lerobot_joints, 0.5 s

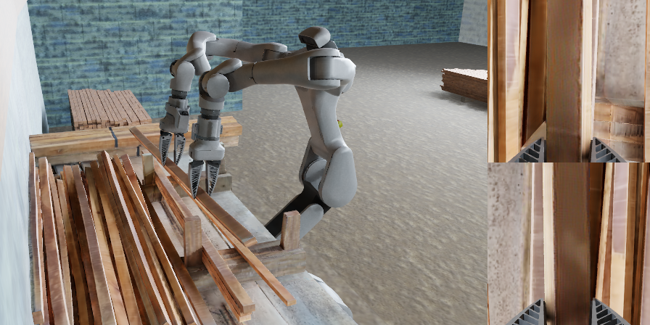R joints 33 -41 -99 -119 31 -74 55, 368 -101 264, 19 2 -98, 98 4 19, 37. L joints -51 61 120 -122 -27 58 -64, 354 250 280, 14 1 -99, -99 -4 -14, 37. Base. Camera 757 1646 908, -34 -88 -34, -93 36 0
{"right_j1.pos": 32.9, "right_j2.pos": -40.9, "right_j3.pos": -99.4, "right_j4.pos": -119.3, "right_j5.pos": 30.6, "right_j6.pos": -73.6, "right_j7.pos": 55.5, "right_grip.pos": 31, "left_j1.pos": -51.1, "left_j2.pos": 61.1, "left_j3.pos": 120.3, "left_j4.pos": -122.5, "left_j5.pos": -26.6, "left_j6.pos": 57.7, "left_j7.pos": -63.6, "left_grip.pos": 31, "forward.pos": 0.0, "left.pos": 0.0, "turn_left.pos": 0.0}

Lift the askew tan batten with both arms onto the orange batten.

{"right_j1.pos": 30.8, "right_j2.pos": -43.6, "right_j3.pos": -98.4, "right_j4.pos": -128.5, "right_j5.pos": 43.4, "right_j6.pos": -79.5, "right_j7.pos": 41.0, "right_grip.pos": 0, "left_j1.pos": -51.9, "left_j2.pos": 65.9, "left_j3.pos": 123.7, "left_j4.pos": -133.1, "left_j5.pos": -30.1, "left_j6.pos": 63.4, "left_j7.pos": -56.6, "left_grip.pos": 0, "forward.pos": 0.0, "left.pos": 0.0, "turn_left.pos": 0.0}
